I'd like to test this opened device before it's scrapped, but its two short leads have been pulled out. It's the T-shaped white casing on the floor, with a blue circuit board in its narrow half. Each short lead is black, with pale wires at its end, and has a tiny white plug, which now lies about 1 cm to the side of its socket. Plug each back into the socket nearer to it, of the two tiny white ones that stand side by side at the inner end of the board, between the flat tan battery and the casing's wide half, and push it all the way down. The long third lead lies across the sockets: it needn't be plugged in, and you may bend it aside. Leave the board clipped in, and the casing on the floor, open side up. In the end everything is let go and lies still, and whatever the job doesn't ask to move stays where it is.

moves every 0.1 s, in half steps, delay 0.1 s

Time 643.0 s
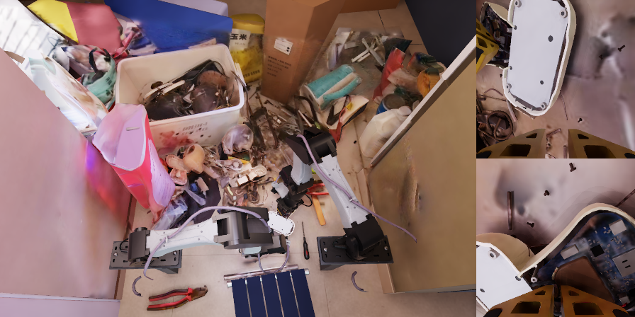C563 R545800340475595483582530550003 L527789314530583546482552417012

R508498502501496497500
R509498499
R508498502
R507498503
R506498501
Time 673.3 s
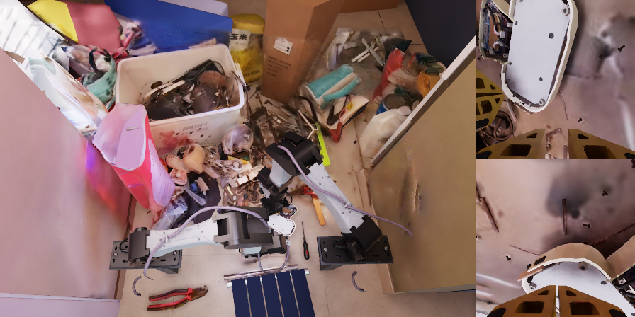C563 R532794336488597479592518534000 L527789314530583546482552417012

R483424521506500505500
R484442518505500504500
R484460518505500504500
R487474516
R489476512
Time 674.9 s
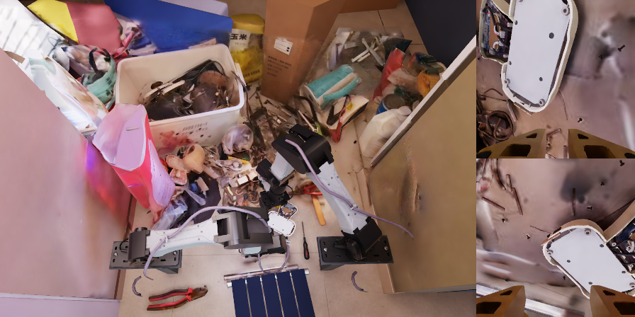C563 R530780338487597480592519534045 L527789314530583546482552417012

R496462505501500502540
R498486501500500500523
R504502495499500498509
R504504495
R504504495
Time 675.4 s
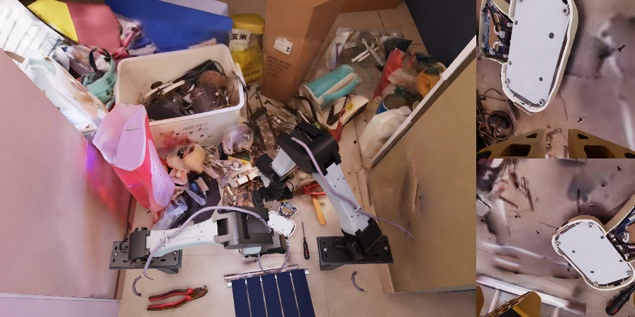C563 R529773340486597481592520534093 L527789314530583546482552417012

R504504495
R504504495
R502504496
R502504496
R501502497
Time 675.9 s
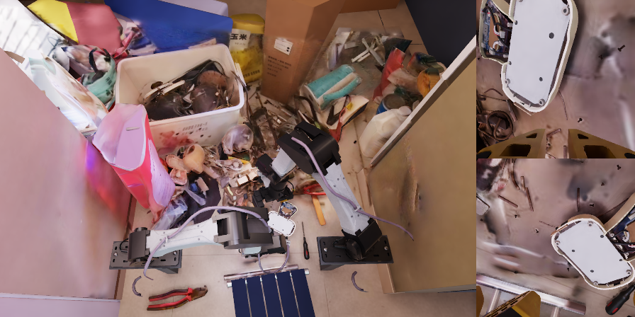C563 R529773340486597481592520534093 L527789314530583546482552417012

R503504498
R502502499
hold
hold
hold
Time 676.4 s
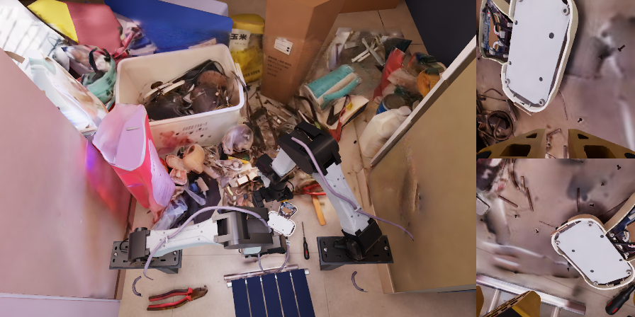C563 R529773340486597481592520534093 L527789314530583546482552417012

hold
hold
hold
hold
hold
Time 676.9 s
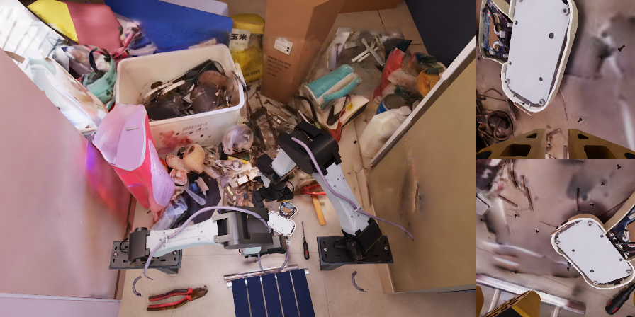C563 R529773340487597481592519534093 L527789314530583546482552417012

done
